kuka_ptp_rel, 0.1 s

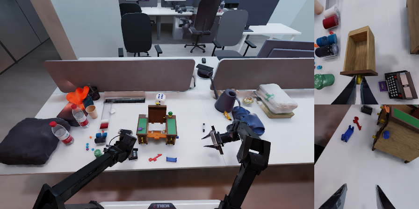R joints -20 118 87 -83 -56 -144, 348 -278 103, 5 86 -51, 93 14 33, 40. L joints -30 78 51 -31 -36 -14, 329 224 122, 65 27 -72, 1 -94 -34, 9. Camera -57 29 865, 69 -2 -72, -2 -100 1

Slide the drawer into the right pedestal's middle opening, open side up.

R: GRIP(40.3)
L: PTP_REL {A1 -2.74, A2 -0.82, A3 -0.52, A4 -1.52, A5 -0.63, A6 -1.71}
L: GRIP(0.0)
